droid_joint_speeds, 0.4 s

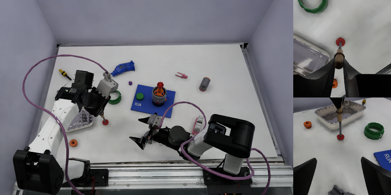R joints 65 104 23 81 0 -1, 180 81 111, 42 91 0, 91 -42 1, 85. L joints -10 71 59 -52 14 29, 256 235 144, 36 -33 -87, -67 -74 0, 16. Camera -155 47 969, 50 -1 -87, -1 -100 1

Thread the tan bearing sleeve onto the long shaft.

[0.00, 0.00, 0.00, 0.00, 0.00, 0.00, 0.00, -0.08, -0.02, -0.02, 0.04, -0.16, -0.31, 1.00]
